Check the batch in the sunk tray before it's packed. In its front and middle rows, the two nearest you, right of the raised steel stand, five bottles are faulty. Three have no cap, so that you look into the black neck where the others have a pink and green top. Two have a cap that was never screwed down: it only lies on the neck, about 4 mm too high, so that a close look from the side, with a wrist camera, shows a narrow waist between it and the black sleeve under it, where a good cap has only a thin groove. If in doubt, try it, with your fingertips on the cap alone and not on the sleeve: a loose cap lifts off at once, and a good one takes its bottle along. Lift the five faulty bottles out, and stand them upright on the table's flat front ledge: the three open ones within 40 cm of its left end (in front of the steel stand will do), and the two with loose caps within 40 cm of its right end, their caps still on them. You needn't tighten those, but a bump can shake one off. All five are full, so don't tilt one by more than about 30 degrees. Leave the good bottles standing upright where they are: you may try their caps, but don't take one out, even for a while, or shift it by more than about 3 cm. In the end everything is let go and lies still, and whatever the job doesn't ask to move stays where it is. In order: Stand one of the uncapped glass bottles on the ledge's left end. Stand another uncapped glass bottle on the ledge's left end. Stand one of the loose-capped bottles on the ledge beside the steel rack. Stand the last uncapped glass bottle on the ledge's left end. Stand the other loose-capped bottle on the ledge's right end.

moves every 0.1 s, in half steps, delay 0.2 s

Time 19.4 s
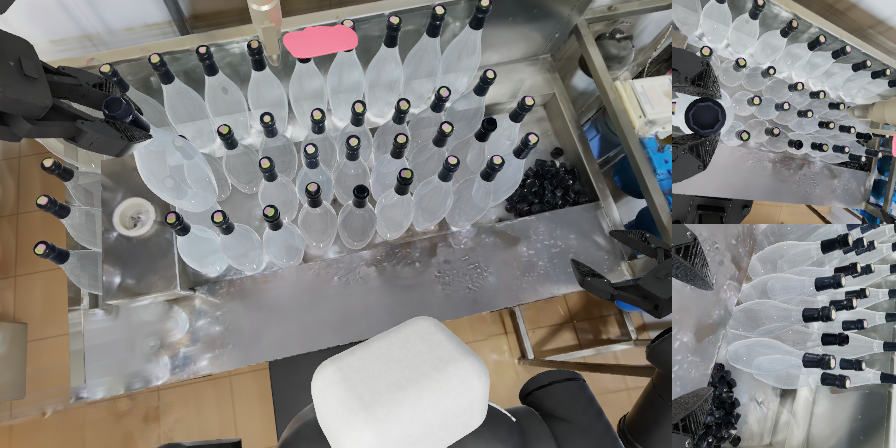C573 R614688297456559568584501554093e618699200 L443610312545587522543500410031e421580219

hold
L494500499500498502490e502498498
L481498494502492502490e501496486
L460496485503484505490e497494469
L440494475507478508490e495494450
L418498464506472510490e492494435
L400500452508466510490e491498420
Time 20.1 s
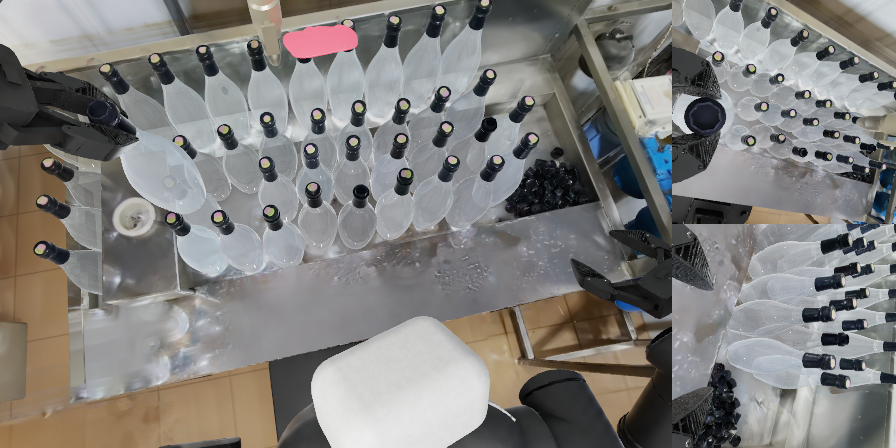C573 R614688297456559568584501554093e618699200 L436610310540587528552503415031e420579213

L386506439508460510490e489502410
L377514426509456508490e487510399
L374526413509456506490e486520393
L374540401508456502490e485532390
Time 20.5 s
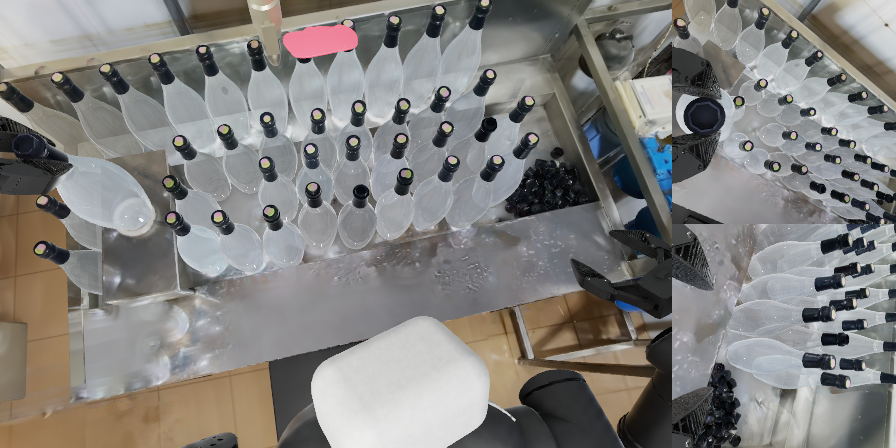C573 R614688297456559568584501554093e618699200 L417611301527588540570510430031e418580200

L382554393506456499490e485544390
L395572391505458497490e484554394
L411588393503462495490e485564401
L432602399502466492490e485574409
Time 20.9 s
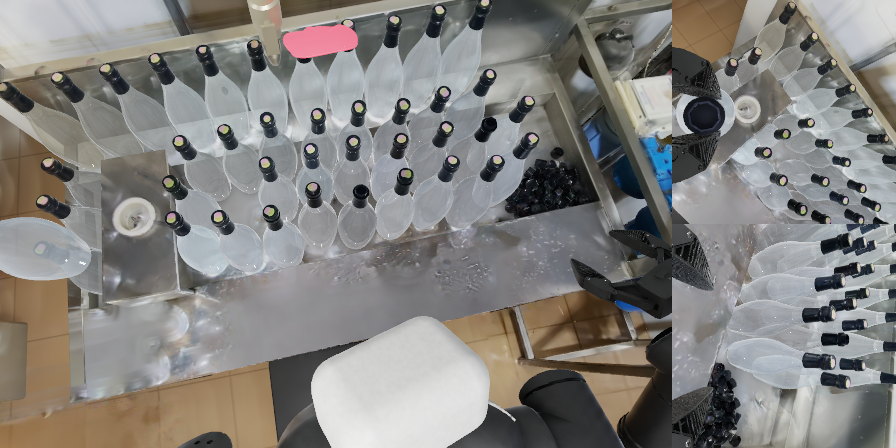C573 R614688297456559568584501554093e618699200 L389622279510586551590514459031e415588177

L452612410500472492490e485580419
L473616425498480489490e484584431
L491618439498484489490e484586443
L506612454498488491490e485584454
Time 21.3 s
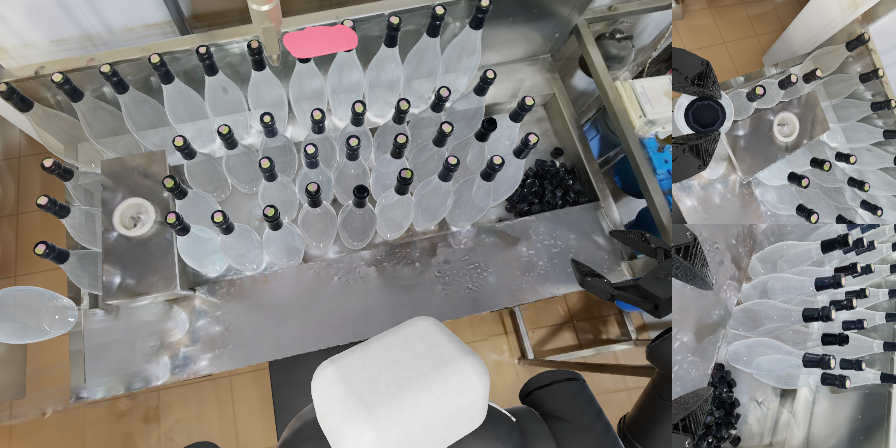C573 R614688297456559568584501554093e618699200 L378644260504585552598508480031e412603161

L519602467497494493490e487578464
L527588479497498493490e487572475
L527574487e489562483
L526558493498502498490e492550488
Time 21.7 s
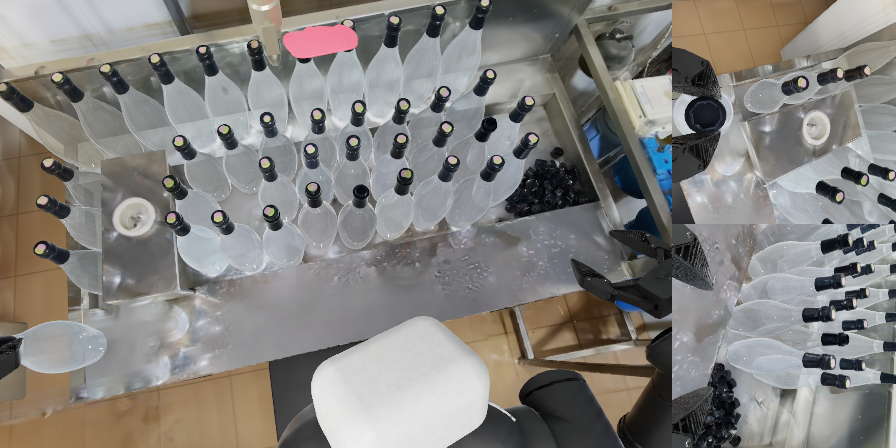C573 R614688297456559568584501554093e618699200 L380666252505587550599501487031e409618153

L523542499e493536494
L514524501e497522497
L505506503e498510498
hold
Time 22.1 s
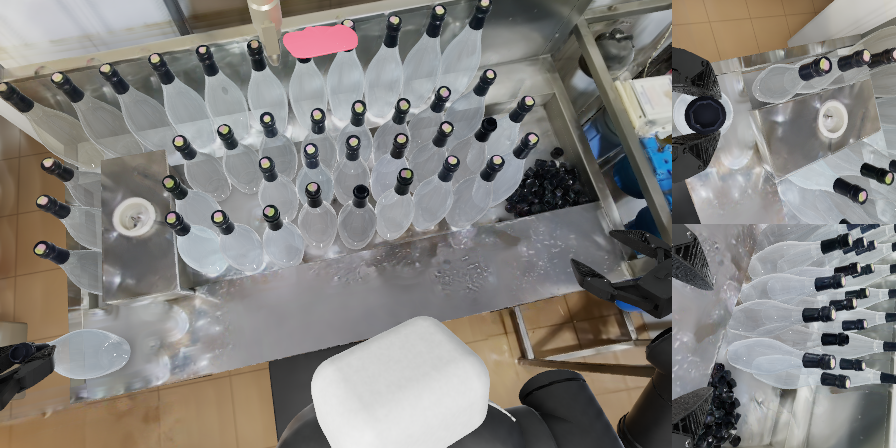C573 R614688297456559568584501554093e618699200 L383674251507587549599499487031e407626151

hold
hold
hold
L502502502
L502504502
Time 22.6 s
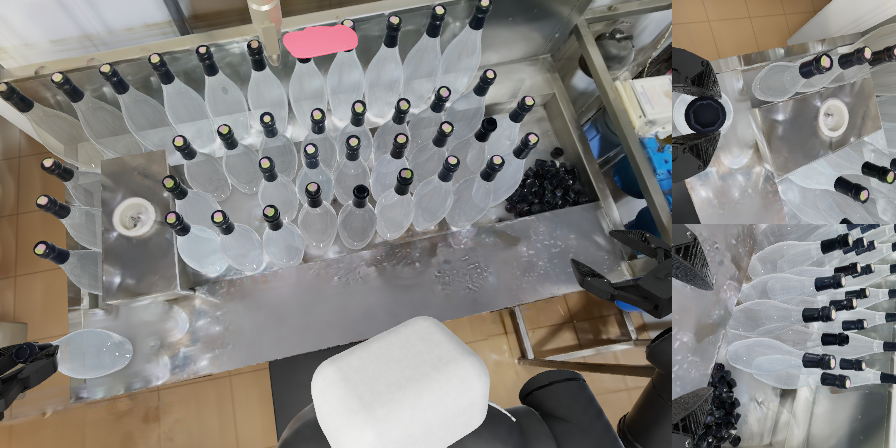C573 R614688297456559568584501554093e618699200 L384675251507587549599500487031e407627151

L500506500
L502506498e514478493
L500506500e516474493
L499508496
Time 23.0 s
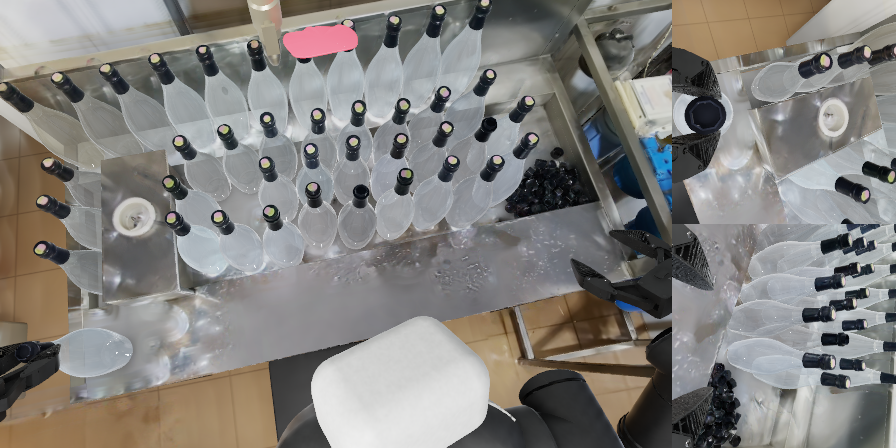C573 R614688297456559568584501554093e618699200 L384676252507587550599501486031e408626151

L497508497
L498508498
L500508500
L500508500
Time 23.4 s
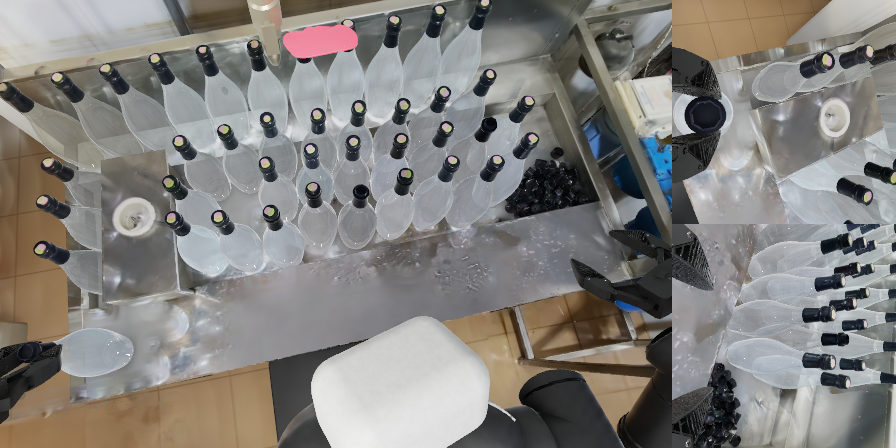C573 R614688297456559568584501554093e618699200 L384677251506587549599500486031e409624150

L500508500e507492497
L502508500e507490497
L501510496
L501510496
